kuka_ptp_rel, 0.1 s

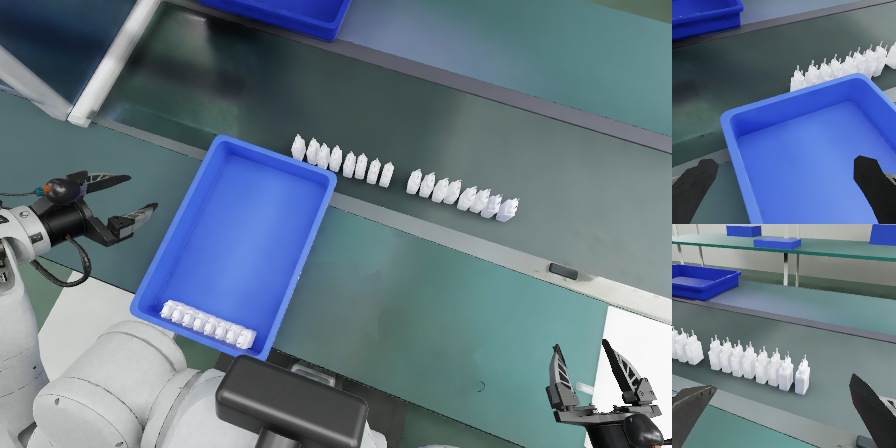R joints -127 -77 163 -123 26 28 77, 255 -401 286, 88 38 -28, 39 -92 0, 82. L joints 133 -63 -167 -129 -17 50 -81, 251 403 290, 73 -31 -61, -38 -92 1, 82. Camera 144 -17 934, 26 9 -96, 34 -94 0

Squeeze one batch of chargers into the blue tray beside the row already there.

R: PTP_REL {A1 0.00, A2 0.00, A3 -0.02, A4 -0.05, A5 0.00, A6 0.00, A7 -0.04}
R: GRIP(63.9)
L: GRIP(64.1)
